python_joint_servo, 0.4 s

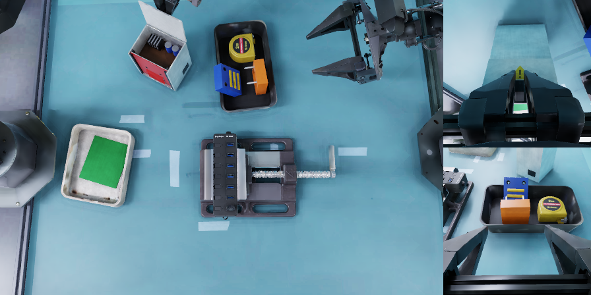R joints -60 4 55 -81 -59 33, 181 -160 122, -10 92 -38, 99 11 1, 64. L joints 39 26 -19 -5 96 -21, 257 124 160, -22 15 -96, -51 -86 -2, 7. Camera -152 4 806, 22 3 -98, 0 -100 -3
right.servo_j([-1.040, 0.075, 0.958, -1.417, -1.024, 0.576])
right.gripper.move(0.064)
left.servo_j([0.683, 0.451, -0.326, -0.083, 1.678, -0.360])
left.gripper.move(0.007)

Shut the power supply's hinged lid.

left.servo_j([0.552, 0.035, 0.241, 0.111, 1.087, -0.527])
left.gripper.move(0.000)
